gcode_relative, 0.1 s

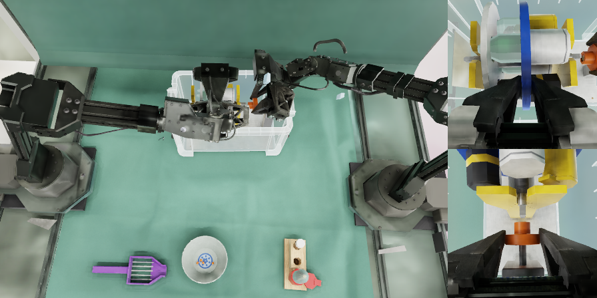R 196 -80 141, -4 60 -80, 100 8 1, 38. L 150 18 190, 67 3 -74, 5 -100 1, 9. Camera -281 -12 924, 40 1 -92, 5 -100 1

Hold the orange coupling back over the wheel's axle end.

T1 G91 G1 X-0.2 Y0.6 Z0.4 A0.0 B0.0 C0.0 S0.0
T2 G91 G1 X-0.3 Y0.1 Z-3.0 A0.0 B0.0 C0.0 S0.0
